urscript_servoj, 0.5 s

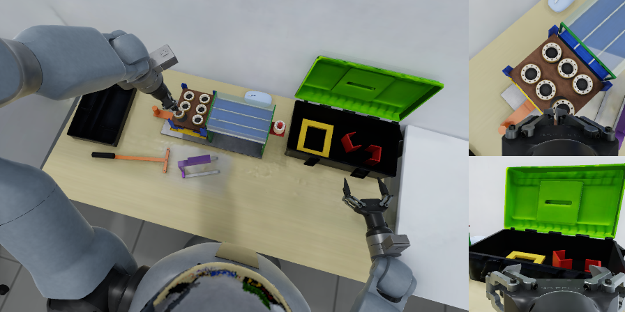R joints -93 76 59 117 18 -12 -35, 419 -331 117, 93 27 -26, 28 -96 0, 103. L joints 95 66 -28 -100 -111 23 29, 475 295 172, 12 -13 -98, -69 -72 1, 6. Camera 124 8 948, 30 8 -95, 25 -97 0
servoj([-1.6274, 1.3289, 1.0268, 2.0378, 0.3200, -0.2075, -0.6060]) # right
rq_move(0) # right
servoj([1.6613, 1.1560, -0.4839, -1.7492, -1.9316, 0.3992, 0.5059]) # left
rq_move(241) # left

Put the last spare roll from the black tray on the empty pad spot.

servoj([1.6909, 1.1719, -0.4782, -1.7496, -1.9376, 0.3617, 0.4863]) # left
rq_move(255) # left
